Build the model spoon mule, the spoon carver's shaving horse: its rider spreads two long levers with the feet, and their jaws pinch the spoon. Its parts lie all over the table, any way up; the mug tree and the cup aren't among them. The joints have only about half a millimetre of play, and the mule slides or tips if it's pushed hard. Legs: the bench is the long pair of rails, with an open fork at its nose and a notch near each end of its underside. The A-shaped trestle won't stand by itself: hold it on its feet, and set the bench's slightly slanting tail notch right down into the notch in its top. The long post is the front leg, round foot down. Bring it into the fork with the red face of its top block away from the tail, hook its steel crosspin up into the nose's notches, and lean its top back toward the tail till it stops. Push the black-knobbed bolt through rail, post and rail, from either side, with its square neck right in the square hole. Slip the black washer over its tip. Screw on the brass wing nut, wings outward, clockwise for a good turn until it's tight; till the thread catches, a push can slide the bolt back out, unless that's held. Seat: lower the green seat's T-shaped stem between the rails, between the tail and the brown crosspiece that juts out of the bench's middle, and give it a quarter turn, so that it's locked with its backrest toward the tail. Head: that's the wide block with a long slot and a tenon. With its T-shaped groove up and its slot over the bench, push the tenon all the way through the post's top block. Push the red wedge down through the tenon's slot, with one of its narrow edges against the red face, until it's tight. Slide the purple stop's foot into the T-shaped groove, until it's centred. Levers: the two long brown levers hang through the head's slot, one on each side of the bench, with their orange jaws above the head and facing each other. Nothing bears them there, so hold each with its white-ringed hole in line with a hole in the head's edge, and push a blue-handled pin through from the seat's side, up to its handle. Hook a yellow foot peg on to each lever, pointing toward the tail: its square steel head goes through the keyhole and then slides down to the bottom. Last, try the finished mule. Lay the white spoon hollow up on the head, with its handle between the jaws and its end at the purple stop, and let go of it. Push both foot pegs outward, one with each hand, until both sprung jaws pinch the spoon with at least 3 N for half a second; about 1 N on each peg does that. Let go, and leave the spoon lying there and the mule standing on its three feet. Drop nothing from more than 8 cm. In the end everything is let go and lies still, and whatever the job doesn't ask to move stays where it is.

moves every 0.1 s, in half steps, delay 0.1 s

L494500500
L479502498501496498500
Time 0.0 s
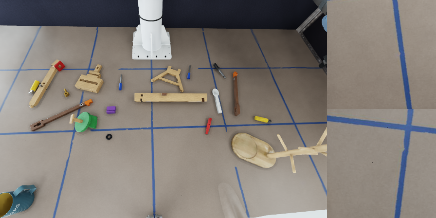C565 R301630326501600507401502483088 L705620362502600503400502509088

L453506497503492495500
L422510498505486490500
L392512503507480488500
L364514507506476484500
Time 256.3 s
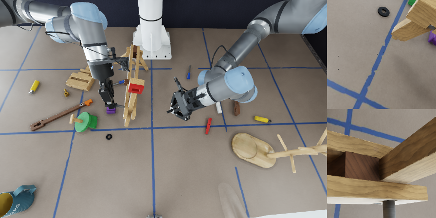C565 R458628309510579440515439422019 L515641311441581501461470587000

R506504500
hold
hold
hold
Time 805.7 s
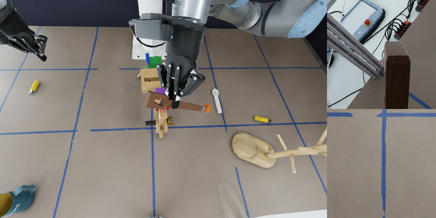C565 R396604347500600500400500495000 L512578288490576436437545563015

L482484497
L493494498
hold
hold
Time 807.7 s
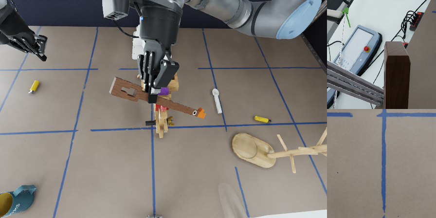C565 R396604347500600500400500495000 L498570287487571431450555567015

L461494501497514488490
L456498500496516487490
L454500501495518485490
L463502501496514487490
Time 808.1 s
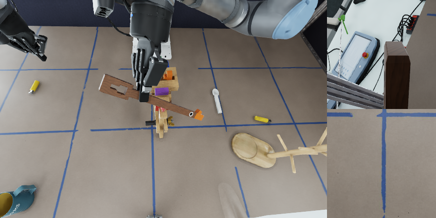C565 R396604347500600500400500495000 L493569287486571431456558568015

L463504501496516487490
L463506503496516487490
L459508502495518485490
L455508503497520484490
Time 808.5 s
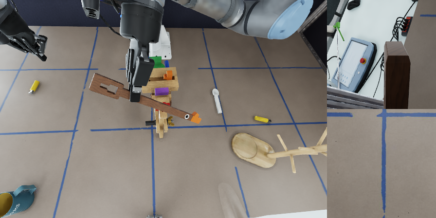C565 R396604347500600500400500495000 L489569287486570431464562570015

L463506503498516486490
L464510505498516486490
L464514505498516486490
L462520505499518484490
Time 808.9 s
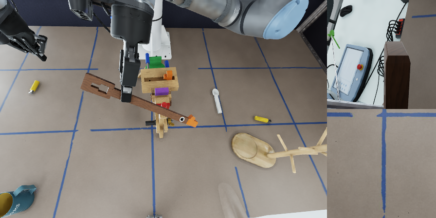C565 R396604347500600500400500495000 L484570288485571431474565572015

L460522506499520482490
L468518505500516485490
L470522505500516485490
L471524507500516485490
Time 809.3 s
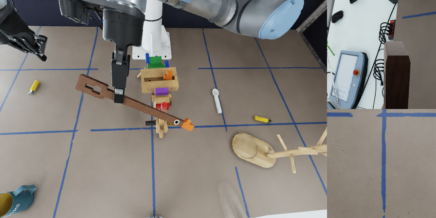C565 R396604347500600500400500495000 L479573288485571432483566573015

L469528507500518485490
L469532507499518484490
L475526505500514487490
L475528505500514485490
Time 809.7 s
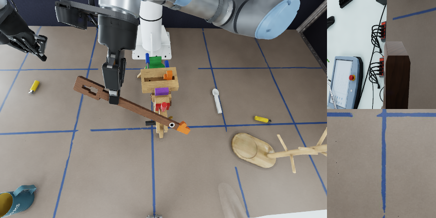C565 R396604347500600500400500495000 L476576289484572433493567574015

L477530507502514485490
L475534507502516485490
L474538510502518485490
L479530508500514487490
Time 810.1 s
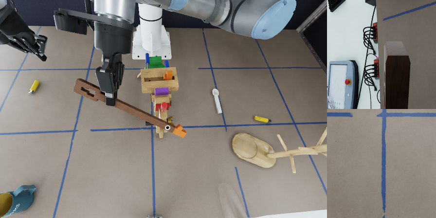C565 R396604347500600500400500495000 L473580290485573434501567574015

L479532508502514487490
L478532509502514487490
L483526507501512489490
L481528508501514489490
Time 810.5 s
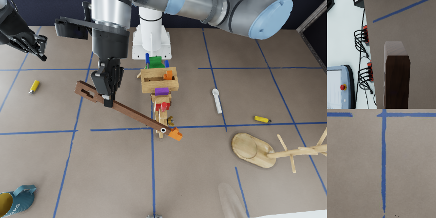C565 R396604347500600500400500495000 L470584291485575435510566574015

L479530508503514489490
L483526507502512491490
L482528510503514489490
L480530510502514487490
